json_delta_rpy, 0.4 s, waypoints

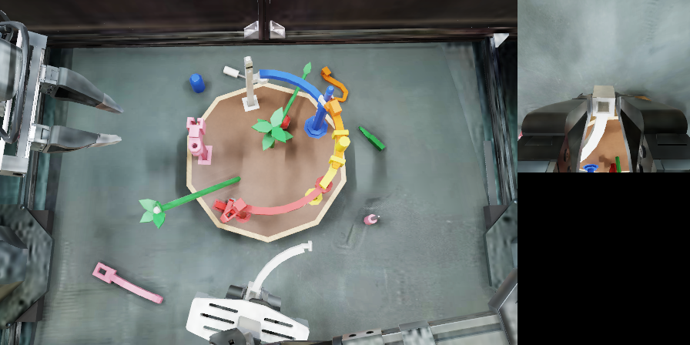R -45 22 92, 28 -2 -96, 27 96 6, 19. L 162 183 273, -4 -83 -55, 100 -5 1, 30. Camera 2 5 718, 22 1 -98, -1 -100 -1

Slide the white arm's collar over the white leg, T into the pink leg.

{"right": {"position": {"x": 2.5, "y": -50.6, "z": 28.4}, "rotation": {"roll": -12.9, "pitch": -8.8, "yaw": 26.6}, "grip": 0.00}, "left": {"position": {"x": -55.3, "y": -75.0, "z": 63.6}, "rotation": {"roll": -22.4, "pitch": 3.3, "yaw": -8.1}, "grip": 0.48}}
